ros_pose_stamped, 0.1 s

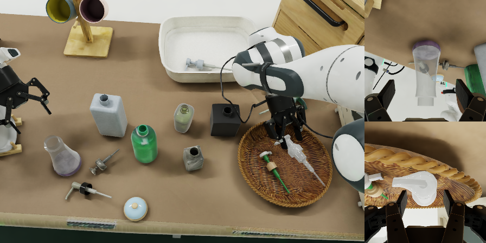R 436 -347 39, -64 -40 -65, 54 -84 -2, 59. L 402 388 127, -49 -51 -71, 73 -69 -1, 88. Camera -3 1 851, 52 -1 -86, 4 -100 4
right_pose: {position: {x: 0.4359, y: -0.3467, z: 0.0385}, orientation: {x: 0.872, y: 0.258, z: -0.401, w: 0.108}}
right_gripper: {position: 0.0587}
left_pose: {position: {x: 0.4018, y: 0.3885, z: 0.1271}, orientation: {x: 0.848, y: 0.368, z: -0.353, w: 0.146}}
left_gripper: {position: 0.0876}

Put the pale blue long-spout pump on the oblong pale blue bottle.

right_pose: {position: {x: 0.4232, y: -0.3540, z: 0.0327}, orientation: {x: 0.880, y: 0.257, z: -0.384, w: 0.111}}
right_gripper: {position: 0.0586}
left_pose: {position: {x: 0.3882, y: 0.3768, z: 0.1160}, orientation: {x: 0.847, y: 0.377, z: -0.342, w: 0.152}}
